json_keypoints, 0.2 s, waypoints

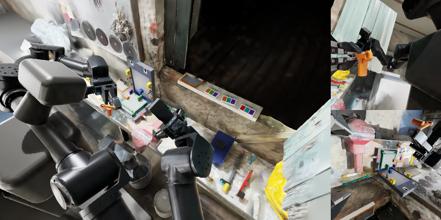R 334 -180 244, 32 73 -60, 92 -11 37, 107. L 247 -2 272, -28 -95 14, -27 -6 -96, 6. Camera 12 -461 824, 48 41 -77, 65 -76 0
{"right": {"points": [294.8, -267.6, 316.5, 275.1, -173.3, 221.0, 392.1, -186.9, 267.2]}, "left": {"points": [281.2, 111.6, 255.4, 243.8, -3.1, 259.7, 251.0, -1.5, 285.1]}}

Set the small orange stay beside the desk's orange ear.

{"right": {"points": [294.7, -267.5, 316.8, 274.9, -173.3, 221.2, 392.0, -186.9, 267.4]}, "left": {"points": [296.6, 130.5, 236.3, 279.4, 14.1, 261.9, 289.2, 18.1, 278.9]}}
